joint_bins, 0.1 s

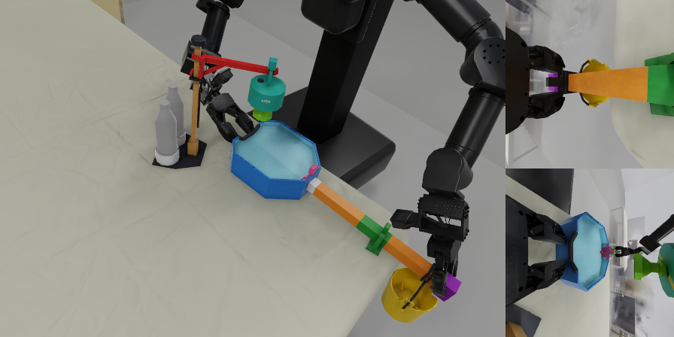R joints -26 -27 61 -66 -15 -17 49, 323 50 45, -11 90 -43, 99 12 0, 40. L joints -11 72 -47 -62 -27 13 -45, 236 760 28, -5 49 -87, -99 -13 -2, 42. Camera 989 687 865, -52 -46 -72, -75 65 13

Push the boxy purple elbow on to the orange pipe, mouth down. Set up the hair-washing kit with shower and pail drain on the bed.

128 128 128 128 128 128 128 124 128 128 128 129 127 128 128 0
